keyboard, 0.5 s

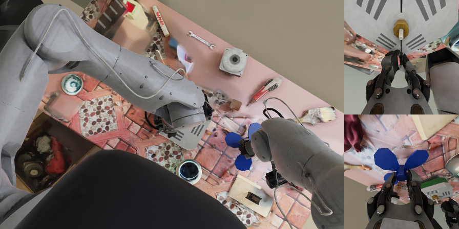R 236 1009 57, 0 100 0, -92 0 -38, 30. L -23 991 119, -21 98 -6, 27 0 -96, 7. Camera 1078, 0 99 15, 100 0 0

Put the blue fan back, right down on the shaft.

R> x30 L> f10 x7
